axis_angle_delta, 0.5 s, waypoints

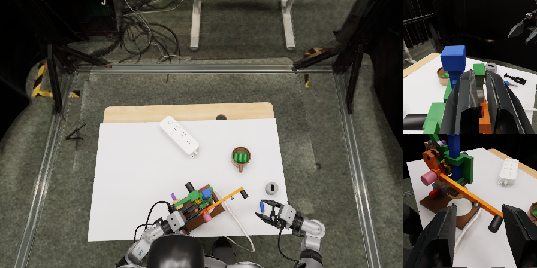R 197 -240 219, 44 86 -24, 89 -46 0, 42. L 197 -33 254, 50 -86 -8, -86 -50 -7, 9. Camera 65 -42 1196, 38 0 -92, -3 -100 -1

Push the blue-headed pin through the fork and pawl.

right position: 0.0 0.0 0.0; rotation: -0.73 0.27 0.62 0.1; gripper: 4.3
left position: 0.1 0.1 -0.6; rotation: 1.00 -0.09 0.04 0.4; gripper: 0.0
